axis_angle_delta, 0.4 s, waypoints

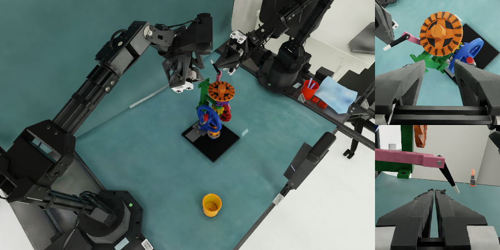R 65 -69 293, 1 100 0, -11 0 99, 0. L 9 77 383, -20 -62 -76, -66 66 -36, 31. Camera -332 450 824, 43 -42 -80, -69 -72 0

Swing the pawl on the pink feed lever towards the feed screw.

right position: -0.1 0.7 -0.1; rotation: -0.93 0.28 0.22 0.1
left position: 0.0 -0.1 -0.1; rotation: 0.03 0.81 0.58 0.4; gripper: 3.0
